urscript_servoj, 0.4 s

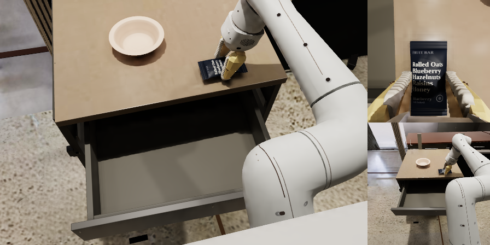R joints 8 46 -4 34 18 94 -80, 703 -170 28, 7 28 -96, 100 -1 7, 56. Camera 153 60 688, 51 -12 -85, -22 -98 0
servoj([0.1471, 0.8012, -0.0625, 0.5902, 0.3121, 1.6329, -1.3893])
rq_move(166)

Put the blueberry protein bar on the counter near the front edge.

servoj([0.1489, 0.8098, -0.0716, 0.5944, 0.3139, 1.6171, -1.3969])
rq_move(231)
